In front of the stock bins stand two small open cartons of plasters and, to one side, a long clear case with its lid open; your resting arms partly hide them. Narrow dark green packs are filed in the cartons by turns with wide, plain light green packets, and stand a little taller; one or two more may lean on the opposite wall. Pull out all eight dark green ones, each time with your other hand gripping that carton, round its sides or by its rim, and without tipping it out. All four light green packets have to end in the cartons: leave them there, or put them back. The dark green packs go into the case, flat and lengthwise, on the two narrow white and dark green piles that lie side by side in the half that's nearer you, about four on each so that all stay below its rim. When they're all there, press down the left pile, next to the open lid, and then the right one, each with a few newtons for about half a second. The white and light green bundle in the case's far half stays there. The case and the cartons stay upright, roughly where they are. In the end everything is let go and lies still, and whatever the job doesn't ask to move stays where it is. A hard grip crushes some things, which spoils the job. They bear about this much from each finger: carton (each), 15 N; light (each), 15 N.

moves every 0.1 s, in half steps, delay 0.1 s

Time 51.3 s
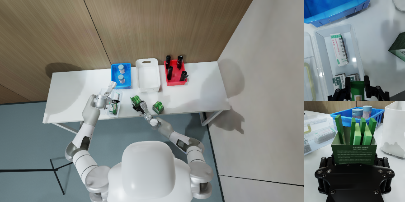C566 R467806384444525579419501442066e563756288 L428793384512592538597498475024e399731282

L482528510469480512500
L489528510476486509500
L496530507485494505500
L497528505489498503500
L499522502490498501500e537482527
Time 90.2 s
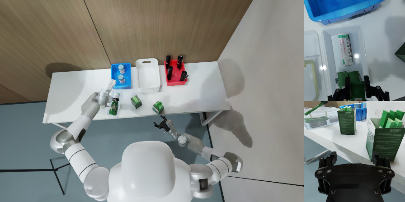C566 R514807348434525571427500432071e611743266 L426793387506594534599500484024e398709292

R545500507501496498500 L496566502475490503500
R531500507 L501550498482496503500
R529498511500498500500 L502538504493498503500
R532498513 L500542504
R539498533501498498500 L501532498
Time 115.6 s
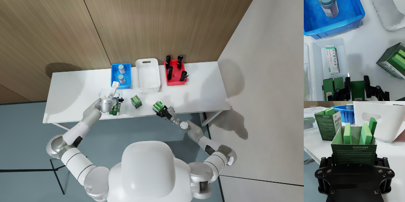C566 R514807371430525567431500428065e604745277 L435784386509585551599500483024e391711284

L463534508474490505500
L459544506467490504500
L471542506473494502500
L481534507480498502500
L488536504485500502500
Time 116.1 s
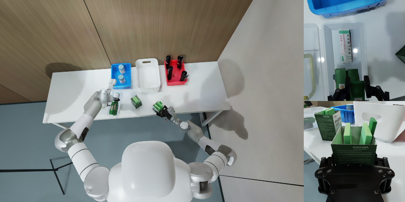C566 R514807371430525567431500428065e604745277 L427794386504595530599500489024e400711293

L495536504487500502500
L499532502490500501500
L500524500e523492516
L501522498e514490511
L498514503
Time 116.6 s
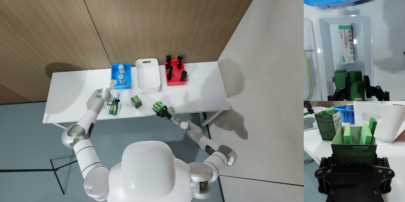C566 R514807371430525567431500428065e604745277 L426801386503597523599500489024e406711298

L501514503
L501516503
L502520501
L502520501
L503514499e511494509
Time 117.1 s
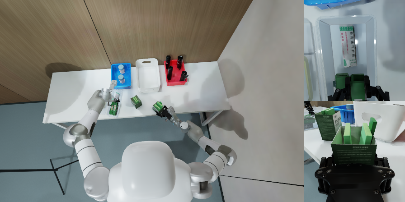C566 R514807371430525567431500428065e604745277 L425804387503597523599500489024e408711299

L501506498e507490507
hold
hold
hold
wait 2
L502500501500500500514
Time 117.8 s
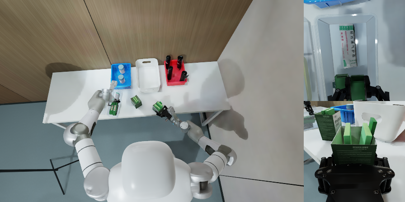C566 R514807371430525567431500428065e604745277 L425806387503597523599500489024e409710299

L502498501500500500510
L500472500500500500506
L498448499
L516442500507504500500
L535450496513506498500
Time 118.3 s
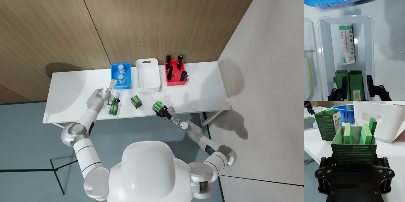C566 R514807371430525567431500428065e604745277 L427798387502597525599500488034e406707298

L552460487515508498500e464472478
L558464486515508498500e469474481
L543474487512506500500
L547478489513506498500
L559476487516508496500
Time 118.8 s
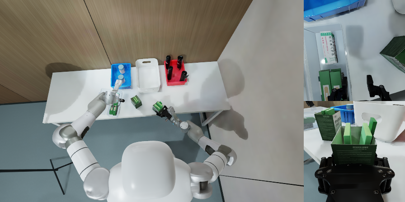C566 R514807371430525567431500428065e604745277 L440790384506593537598501483034e399703294

L547482489512508496500
L544486489514508497500
L557482488518508497500
L549490485511508497500
L548490487512508496500
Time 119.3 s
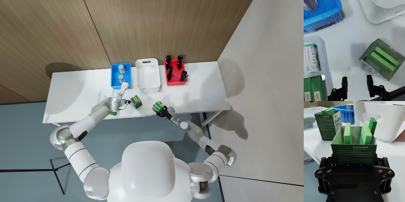C566 R514807371430525567431500428065e604745277 L454786381512587548597501475034e396703291

L558486489519510495500
L545492488514508497500
L545494488515508495500e495522492
L557490491520510494500e496528491
L546500486513508494500
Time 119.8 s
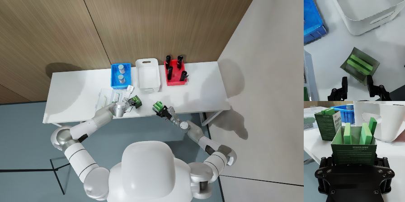C566 R514807371430525567431500428065e604745277 L467782379520577560595501468034e395706290

L545500488513508494500
L558494489521512492500
L570498484522516490500
L567502482521514489500
L565504486521514489500
